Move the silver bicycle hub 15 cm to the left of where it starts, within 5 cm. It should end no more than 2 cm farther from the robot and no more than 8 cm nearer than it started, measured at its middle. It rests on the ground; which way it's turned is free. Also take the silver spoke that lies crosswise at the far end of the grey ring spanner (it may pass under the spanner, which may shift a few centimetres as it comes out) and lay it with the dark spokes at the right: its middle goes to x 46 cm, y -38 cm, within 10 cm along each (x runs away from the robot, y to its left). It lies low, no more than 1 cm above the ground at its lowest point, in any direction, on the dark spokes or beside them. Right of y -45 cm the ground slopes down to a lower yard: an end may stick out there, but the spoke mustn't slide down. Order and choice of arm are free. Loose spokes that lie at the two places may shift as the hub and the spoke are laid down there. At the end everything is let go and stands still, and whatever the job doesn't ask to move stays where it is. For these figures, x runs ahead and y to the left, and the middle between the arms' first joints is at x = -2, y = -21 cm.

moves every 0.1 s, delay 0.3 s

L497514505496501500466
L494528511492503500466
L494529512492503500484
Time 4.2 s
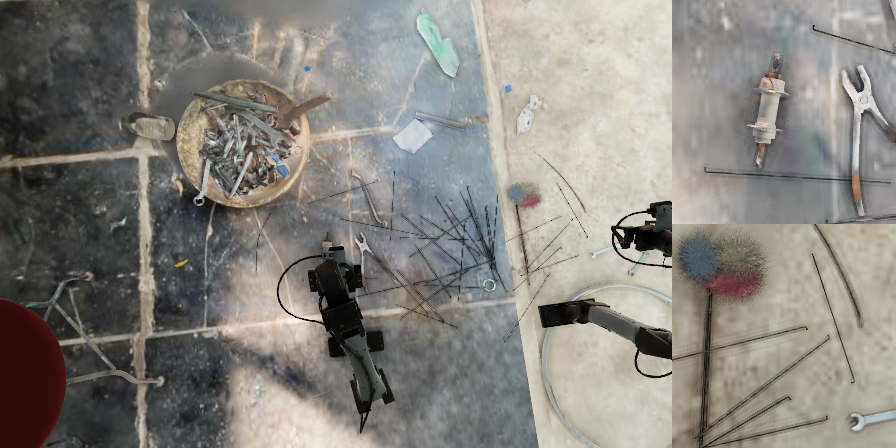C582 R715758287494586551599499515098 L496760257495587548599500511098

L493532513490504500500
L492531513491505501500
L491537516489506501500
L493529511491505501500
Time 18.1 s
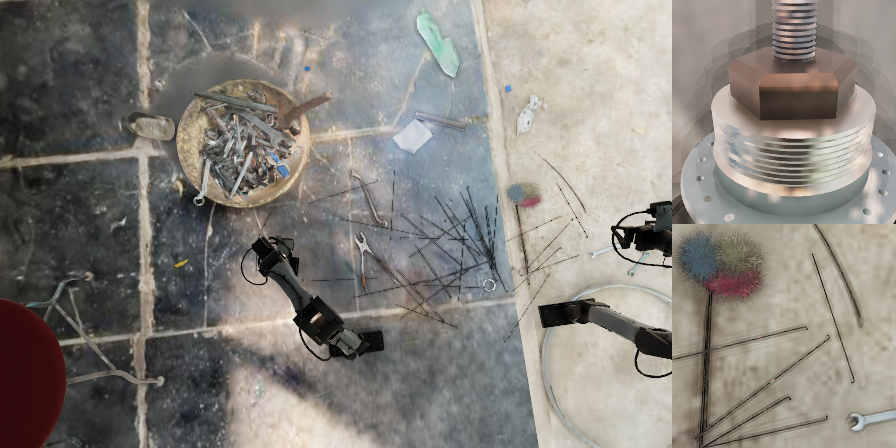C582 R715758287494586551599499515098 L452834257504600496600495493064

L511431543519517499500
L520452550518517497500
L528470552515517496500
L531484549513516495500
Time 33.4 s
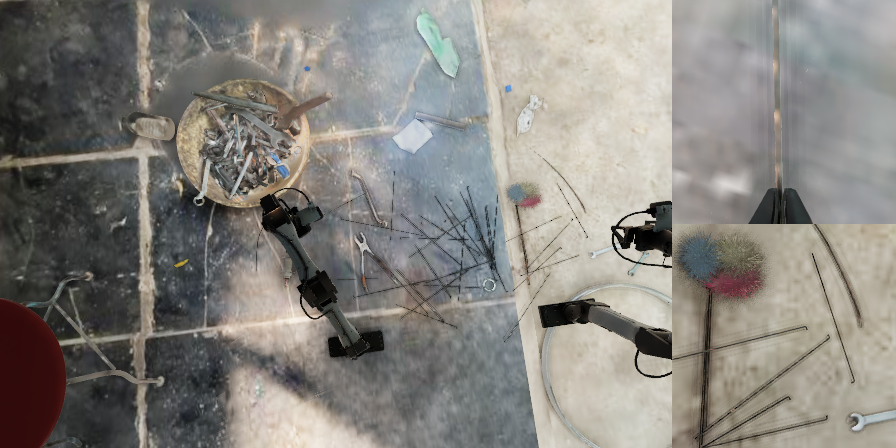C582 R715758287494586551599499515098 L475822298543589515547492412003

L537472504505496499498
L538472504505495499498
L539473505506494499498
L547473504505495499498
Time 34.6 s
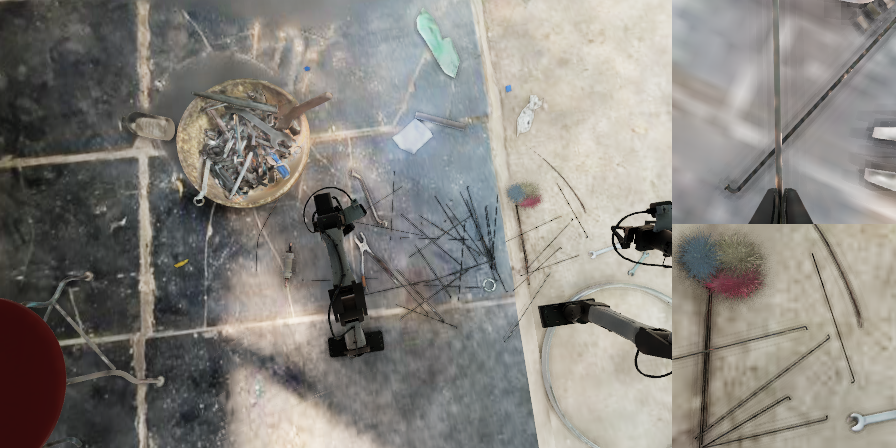C582 R715758287494586551599499515098 L511820300540590520554495416003

L537474503505496498498
L536474503505495498498
L537475503506494498498
L544475503505494498498
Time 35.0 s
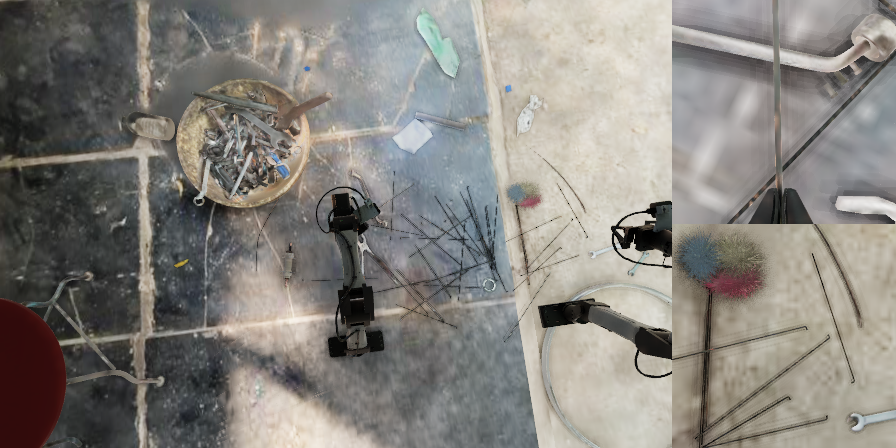C582 R715758287494586551599499515098 L523820301539590521556495417003

L537475501505496498498
L535475502505495498498
L537475503505494498498
L544474504506494498498
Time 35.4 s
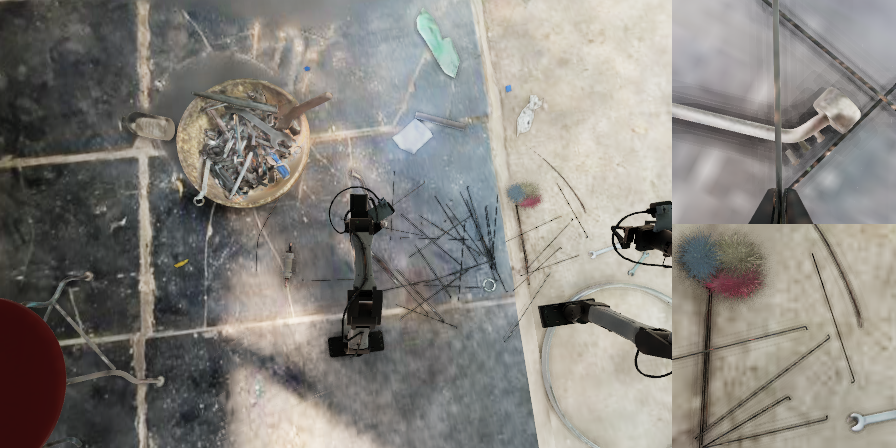C582 R715758287494586551599499515098 L535820301538590522559495419003

L536474502506496497498
L534475502505495497498
L536475503505495497498
L544475504506495497498
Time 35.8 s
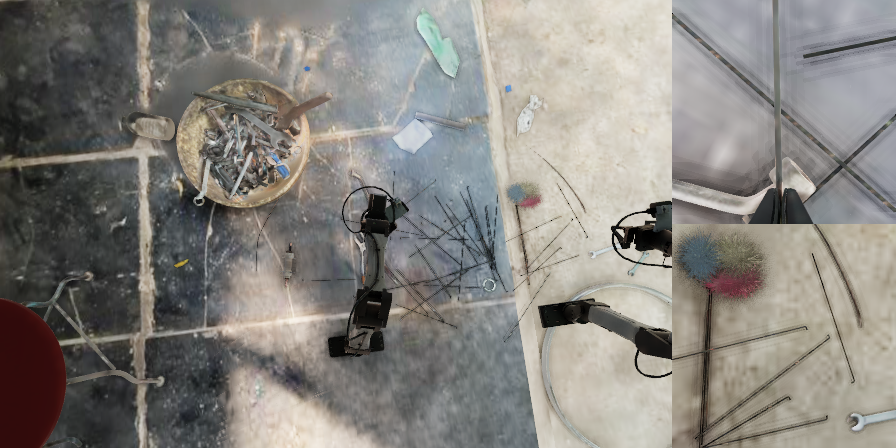C582 R715758287494586551599499515098 L547820302537590524561496421003

L537475504506496497498
L536476506505495497498
L538476510506494497498
L546476512506494497498
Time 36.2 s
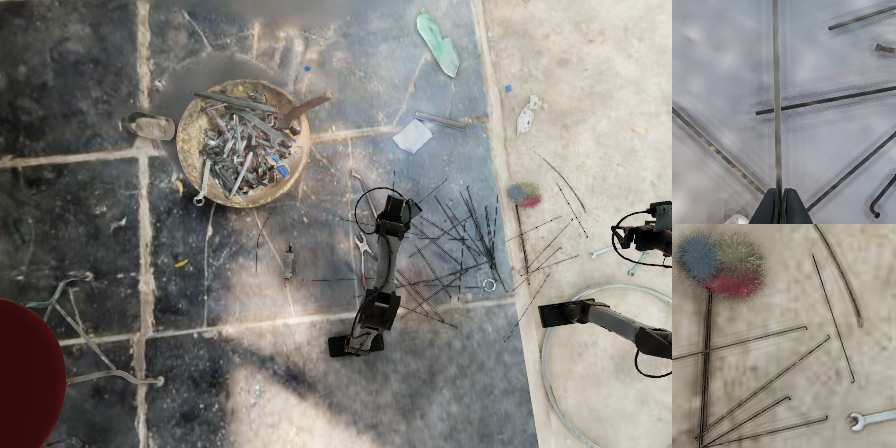C582 R715758287494586551599499515098 L558820300536590525563496423003

L538480510505496497498
L537483509504495497498
L538483510504494497498
L546482510505494496498
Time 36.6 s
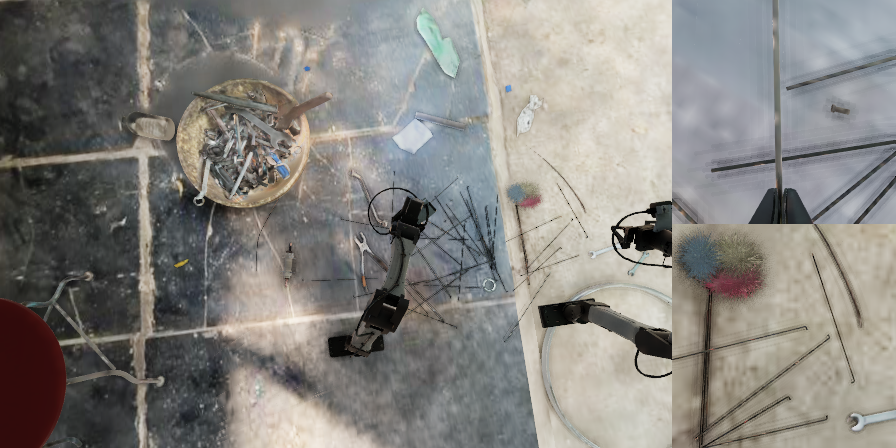C582 R715758287494586551599499515098 L569818301535590528566498425003

L538482507504496496498
L538482507504496496498
L540481510505495497498
L547482508504495497498
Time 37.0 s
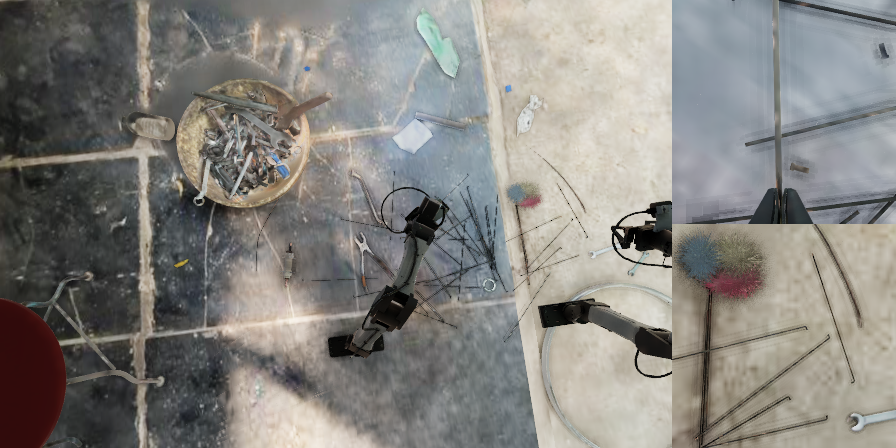C582 R715758287494586551599499515098 L580819301534590529568498427003

L538483505504496497498
L537485506504495496498
L539486508504495496498
L546487509504495496498
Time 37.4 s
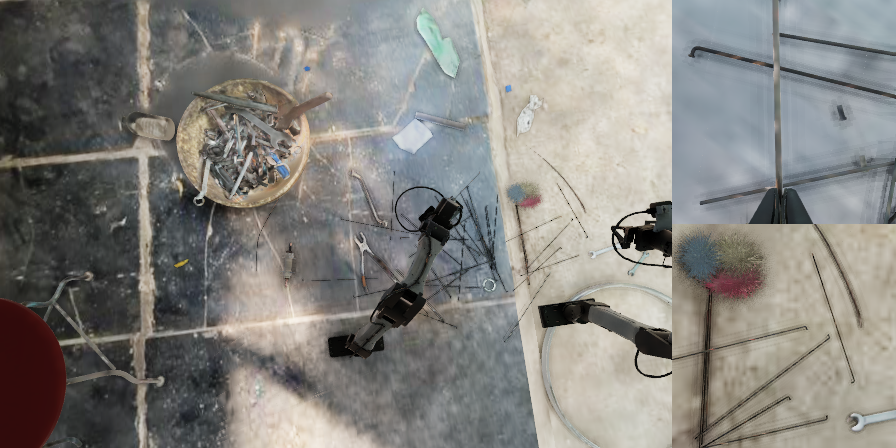C582 R715758287494586551599499515098 L592819302533589531570498429003

L537487504503496497498
L534494506503496497498
L533499511504495496498
L536504513504496496498
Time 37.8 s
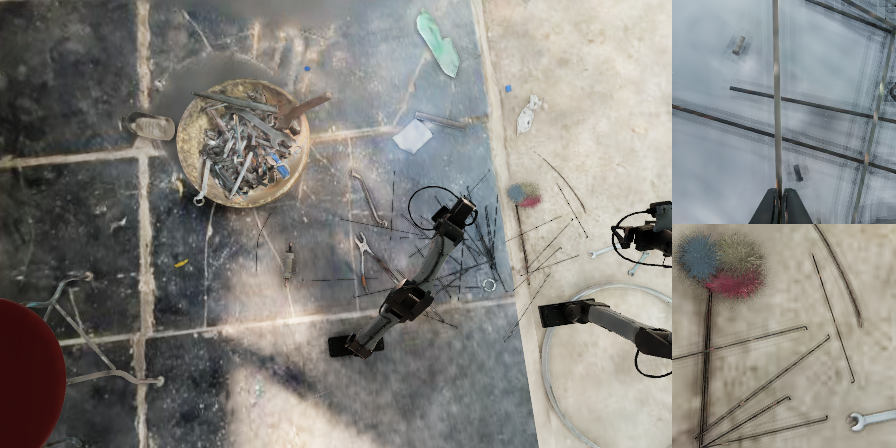C582 R715758287494586551599499515098 L604820303533589532573499431003

L529503508503497497498
L523501506503498497498
L518498508503498497498
L516496510504499496498
